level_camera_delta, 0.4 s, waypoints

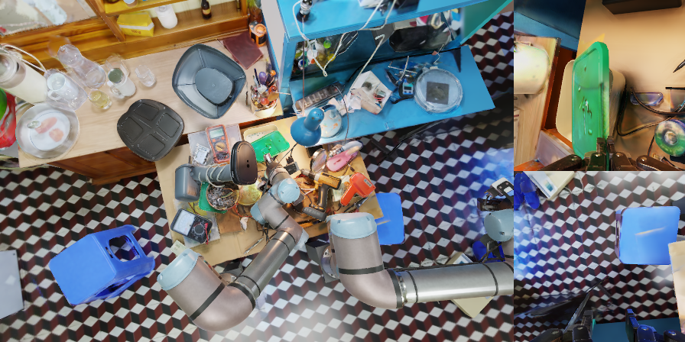R 776 994 71, 11 97 24, -99 12 -5, 37. L 45 1254 266, -22 81 54, 37 58 -73, 4. Camera 1395, 0 98 17, 100 0 0

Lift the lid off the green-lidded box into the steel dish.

R500500500500500500501 L509468498507504506496
